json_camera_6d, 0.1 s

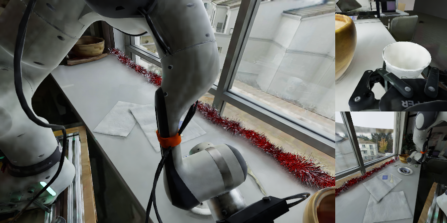R 213 387 320, 35 81 -47, -91 18 -38, 81. Camera 558, 8 -80 -59
{"arm": {"position": [0.213, 0.387, 0.320], "rotation": [0.226, -0.559, -0.797, -0.908, 0.176, -0.381], "gripper": 0.081}}

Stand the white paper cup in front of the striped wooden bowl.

{"arm": {"position": [0.219, 0.393, 0.324], "rotation": [0.219, -0.567, -0.794, -0.903, 0.191, -0.385], "gripper": 0.081}}
